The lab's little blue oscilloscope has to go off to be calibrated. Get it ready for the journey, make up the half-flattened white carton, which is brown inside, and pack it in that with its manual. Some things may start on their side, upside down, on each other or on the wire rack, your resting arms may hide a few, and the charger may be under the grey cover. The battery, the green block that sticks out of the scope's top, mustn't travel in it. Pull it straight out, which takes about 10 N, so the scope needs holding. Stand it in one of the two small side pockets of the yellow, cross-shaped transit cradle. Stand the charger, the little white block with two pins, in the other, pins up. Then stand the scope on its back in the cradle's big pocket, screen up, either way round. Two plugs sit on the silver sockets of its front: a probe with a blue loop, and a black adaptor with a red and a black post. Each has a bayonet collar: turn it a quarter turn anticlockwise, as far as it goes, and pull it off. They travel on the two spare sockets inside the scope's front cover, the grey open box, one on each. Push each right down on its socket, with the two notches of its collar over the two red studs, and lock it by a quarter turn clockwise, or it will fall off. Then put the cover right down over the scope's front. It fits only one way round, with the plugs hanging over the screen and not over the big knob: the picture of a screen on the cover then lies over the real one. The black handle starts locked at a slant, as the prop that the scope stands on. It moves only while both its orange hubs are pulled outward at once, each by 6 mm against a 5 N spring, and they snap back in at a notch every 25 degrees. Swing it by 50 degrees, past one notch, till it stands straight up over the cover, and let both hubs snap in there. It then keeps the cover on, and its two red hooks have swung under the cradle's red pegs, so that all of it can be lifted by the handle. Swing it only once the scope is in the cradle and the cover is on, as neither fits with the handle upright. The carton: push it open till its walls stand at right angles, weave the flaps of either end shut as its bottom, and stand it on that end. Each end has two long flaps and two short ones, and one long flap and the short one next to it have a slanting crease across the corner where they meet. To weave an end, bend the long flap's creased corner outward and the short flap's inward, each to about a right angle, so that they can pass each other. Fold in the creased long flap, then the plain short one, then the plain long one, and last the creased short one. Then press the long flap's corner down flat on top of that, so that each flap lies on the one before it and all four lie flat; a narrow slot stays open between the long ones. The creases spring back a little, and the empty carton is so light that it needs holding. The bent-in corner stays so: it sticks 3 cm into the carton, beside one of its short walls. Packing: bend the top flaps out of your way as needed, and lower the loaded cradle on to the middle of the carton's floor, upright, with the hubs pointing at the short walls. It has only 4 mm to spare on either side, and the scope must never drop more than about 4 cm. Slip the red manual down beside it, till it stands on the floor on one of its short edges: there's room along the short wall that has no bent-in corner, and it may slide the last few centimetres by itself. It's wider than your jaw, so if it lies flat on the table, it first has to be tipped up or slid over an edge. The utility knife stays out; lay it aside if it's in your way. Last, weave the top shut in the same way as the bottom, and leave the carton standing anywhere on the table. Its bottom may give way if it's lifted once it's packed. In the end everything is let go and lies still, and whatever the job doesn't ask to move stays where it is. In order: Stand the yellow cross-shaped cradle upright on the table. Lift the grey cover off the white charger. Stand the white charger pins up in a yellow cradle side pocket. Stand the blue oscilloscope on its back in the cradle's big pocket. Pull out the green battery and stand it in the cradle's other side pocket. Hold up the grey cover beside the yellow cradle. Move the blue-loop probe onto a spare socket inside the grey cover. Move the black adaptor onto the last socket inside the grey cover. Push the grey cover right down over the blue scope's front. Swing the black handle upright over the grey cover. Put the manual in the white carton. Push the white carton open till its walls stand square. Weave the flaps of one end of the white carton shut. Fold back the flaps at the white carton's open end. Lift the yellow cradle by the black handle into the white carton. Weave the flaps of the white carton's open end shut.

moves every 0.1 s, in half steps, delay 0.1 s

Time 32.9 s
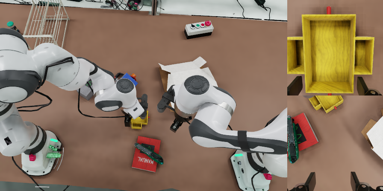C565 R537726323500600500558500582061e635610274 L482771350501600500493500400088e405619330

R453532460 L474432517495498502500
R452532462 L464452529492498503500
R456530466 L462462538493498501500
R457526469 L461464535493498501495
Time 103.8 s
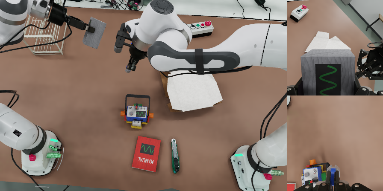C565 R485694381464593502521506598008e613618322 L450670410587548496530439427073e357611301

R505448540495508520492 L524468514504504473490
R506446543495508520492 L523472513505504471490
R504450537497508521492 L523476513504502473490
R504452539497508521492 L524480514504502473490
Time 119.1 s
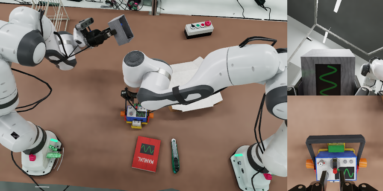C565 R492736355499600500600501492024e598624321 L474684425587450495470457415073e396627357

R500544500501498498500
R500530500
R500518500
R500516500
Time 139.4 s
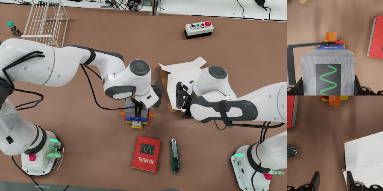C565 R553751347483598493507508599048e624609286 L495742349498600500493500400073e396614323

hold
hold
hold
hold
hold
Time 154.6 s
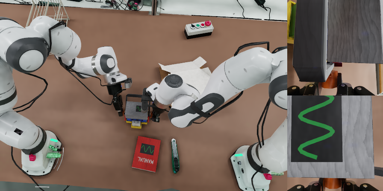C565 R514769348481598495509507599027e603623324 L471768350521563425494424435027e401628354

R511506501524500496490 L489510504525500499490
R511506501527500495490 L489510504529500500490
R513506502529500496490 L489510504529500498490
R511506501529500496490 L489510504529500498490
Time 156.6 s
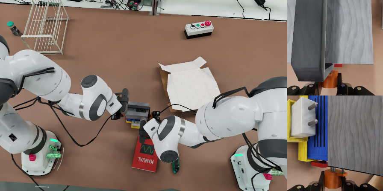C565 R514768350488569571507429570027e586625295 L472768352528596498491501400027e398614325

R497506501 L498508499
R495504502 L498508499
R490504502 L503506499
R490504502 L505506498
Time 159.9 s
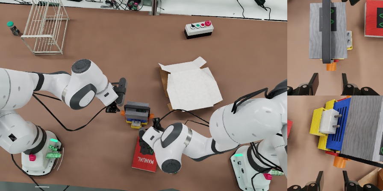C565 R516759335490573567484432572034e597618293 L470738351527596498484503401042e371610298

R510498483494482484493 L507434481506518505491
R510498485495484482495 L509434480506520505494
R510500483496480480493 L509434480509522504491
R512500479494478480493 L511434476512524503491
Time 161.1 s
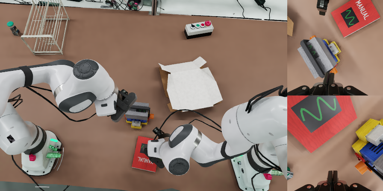C565 R523759324492583555428457554002e604614293 L477714336520598506435518426002e359614287

R511496476492470481500 L520532472513532506500
R511494476492470483500 L517550473510530507500
R513496477493468481500 L518560475510530507500
R509498486496482489500 L513540486505516503499
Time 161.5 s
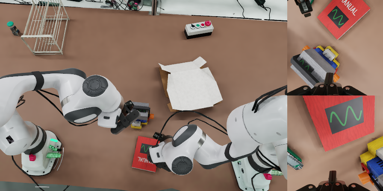C565 R526758318492587548410472534000e608613293 L481724329516598510417519448001e364612291

R505498489497486492500 L510542489504512502499
R503496488498478490500 L508548488507518503499
R508496484495478491500 L512562484506518505499
R509494486495480491500 L515562487505514503499
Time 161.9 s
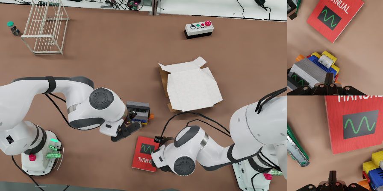C565 R527758315492589545405479523000e610612293 L482734325515598512411519459001e371611296

R508496488496478489500 L512560493505514503499
R507498486496478489500 L511568485505516503499
R502498490498488495500 L509542491502508501499
R503496495497490496500 L510532498502506501499
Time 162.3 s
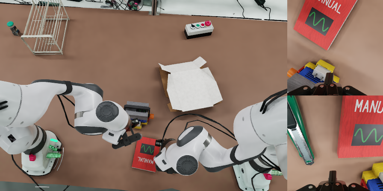C565 R528758313491590542402486510000e612612293 L484745323515598513407518468001e381610301

R503496493498488495500 L507530494505508503499
R504496491497488496500 L508542488503508504499
R503496493499490497500 L510534494502508501499
R503498495499492497500 L507522499502506501499
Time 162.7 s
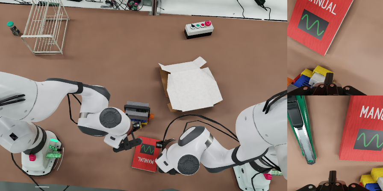C565 R528758311491591541401489503000e613611292 L484752322514598514405517473001e387611307

R502498496499494497500 L505520494
R502498496498494499500 L506516496500504500499
L506514501
R504498495497488496500 L503506499
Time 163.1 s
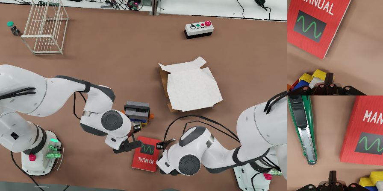C565 R529758310491591539400491498000e614611292 L485756321514598514404517477001e391611312

R504496491497480492500
R506494487497478492500
R504494491498486495500
R503498495
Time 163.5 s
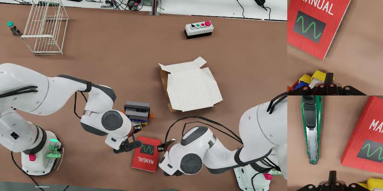C565 R530757309490592537401496486000e615611292 L485756321514598514404517477001e392612313

hold
hold
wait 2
R493528501 L506530501
R487558505 L512560499
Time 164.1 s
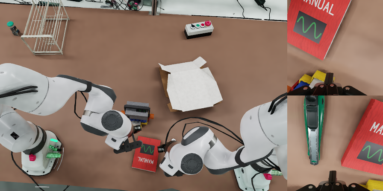C565 R530758308491593537401496485000e613612292 L485757321514598515404517477001e394613316

R488552503 L512552497
R485542504 L514544502
R488530503 L511532501504500500499
R492540503 L506542492
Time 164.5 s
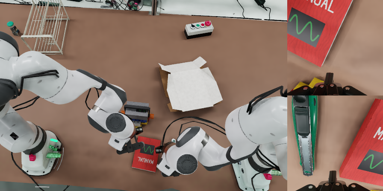C565 R528767309491593536401496485000e604614294 L487766321514598515404517477001e402616326

R492540503 L510540498
R491526505 L508526506
R497524501 L504526497
R496522500 L503522495
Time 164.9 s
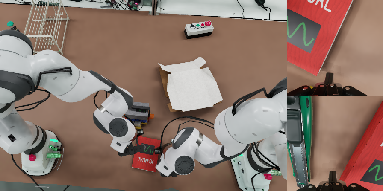C565 R527774309491593536401496485000e597618294 L488773321513598515404516477001e408620331

R490510502 L509512500
R487502505 L512504499
R485498504 L514502493
R487500505 L512504494
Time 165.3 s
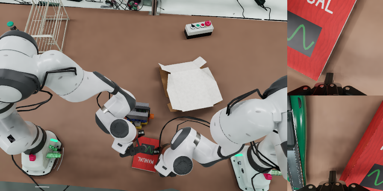C565 R525776309490593536401496485000e594619295 L490775320513598515404517477001e411622332

R488502503 L512502497
R485502504 L515502496
R485500504 L516500494
R483498503 L516500494
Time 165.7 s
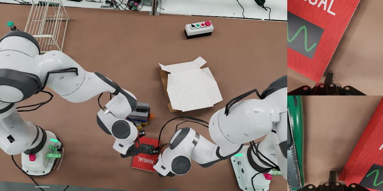C565 R525776310491593536401497485000e594619295 L490775321512598516404516477000e411623333

R483496503 L516500494
R483498503 L516500494
R483498503 L516500494
R483498503 L516500494
R483498503 L516500494
R483498503 L516500494
R483498503 L516500494
R483498503 L516500494
R483478499 L514480489
R483458494 L512462484
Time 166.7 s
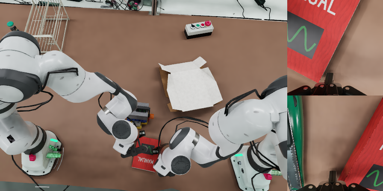C565 R525776309492593536401497485000e595619294 L490775321512598516404515477000e411622332

R485442490 L509444480
R486440491 L508442477
R495454487 L497454479
R501462478 L487462481
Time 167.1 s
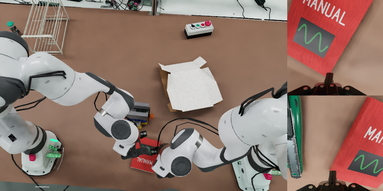C565 R522766307490593536401495485000e602615293 L492765317514598516404517477000e404618327

R496458476 L491460476
R499458475 L492458474
R498462471 L492462470
R497464470 L492466470
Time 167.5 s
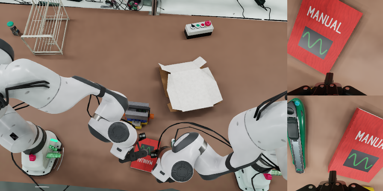C565 R522758302490593536401496485000e608613291 L490757312513598515404517477000e397614318

R494466466 L489468466
R494468466 L488470465
R494470462 L488472464
R494472462 L490476460
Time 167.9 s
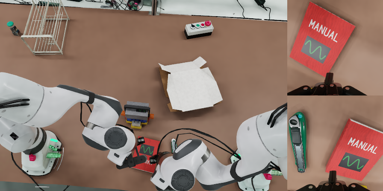C565 R520752295490593536401496485000e613612289 L489750305513598515404517477000e390611308

R493478459 L491480458
R493480459 L491482458
R491484458 L489486457
R492484456 L489486457
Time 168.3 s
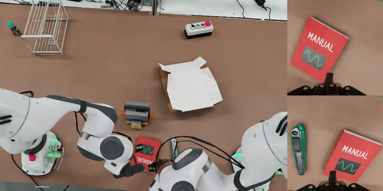C565 R519747286490593536401496484000e614611287 L487746296513598515404517477000e385611301

R491490458 L490490460
R493494463 L491494463
R494500480 L494500480
R495500482 L497500483
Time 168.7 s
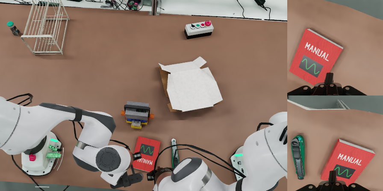C565 R517745278490593536401496484000e613612286 L485744288513598515404517477000e382611298

R496500480 L497500483
R496500476 L495500478
R497500483 L493500481
R497500488 L497502488
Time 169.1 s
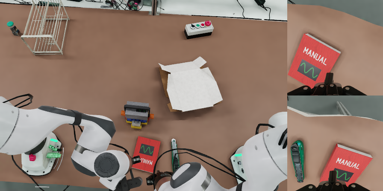C565 R517745274490593536401496484000e612612285 L484744285513598515404517477000e382611298

R497502488 L496502485
R498502490 L498502490
R498502490 L497504492
R496504489 L497504492
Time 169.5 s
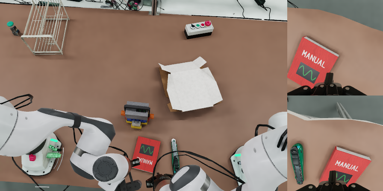C565 R516746272490593536401496484000e611612285 L484745282513598515404517477000e382611297

R498502490 L497504492
R497502496 L500504496
hold
hold
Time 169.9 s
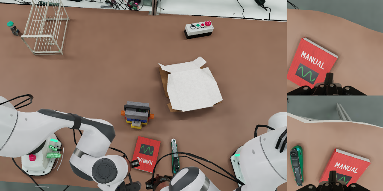C565 R516746271490593536401496484000e610613284 L483745281513598515404517477000e382611297

hold
hold
hold
hold
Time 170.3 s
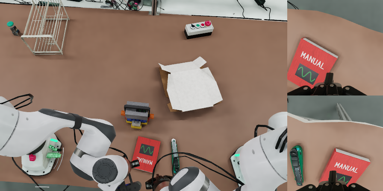C565 R516746271491593536401496485000e610613284 L483745281513598515404516477000e382611298

hold
hold
R506506516502486496500 L501508521498486495499
R511512534504472491500 L504514539494472488499
R516516545502466490500 L502520552493468488499
